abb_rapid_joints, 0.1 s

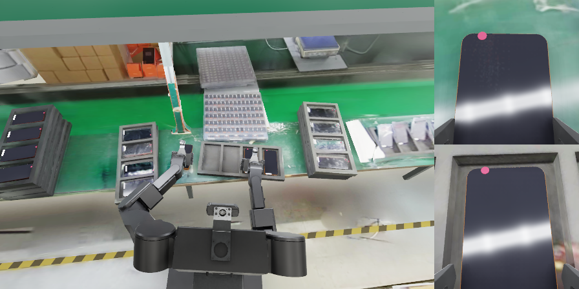R joints -17 0 8 -87 -1 -11 63, 522 -168 36, 65 -2 -76, -4 -100 -1, 81. L joints 33 -30 -50 83 46 34 -46, 544 224 30, 64 -2 -77, -3 -100 -1, 74. Camera -91 17 1198, 53 1 -85, 6 -100 2
T_ROB_R: MoveAbsJ [-16.6,0.3,7.6,-86.5,-0.9,-10.6,62.6], vmax, fine, tool0;
T_ROB_R: g_MoveTo 81.4;
T_ROB_L: MoveAbsJ [33.1,-29.9,-50.1,82.9,45.6,34.3,-45.9], vmax, fine, tool0;
T_ROB_L: g_MoveTo 73.8;

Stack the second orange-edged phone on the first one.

T_ROB_R: MoveAbsJ [-16.3,0.4,7.7,-86.5,-1.0,-10.7,62.9], vmax, fine, tool0;
T_ROB_R: g_MoveTo 81.6;
T_ROB_L: MoveAbsJ [32.9,-29.3,-50.1,81.7,45.9,33.9,-45.2], vmax, fine, tool0;
T_ROB_L: g_MoveTo 32.9;
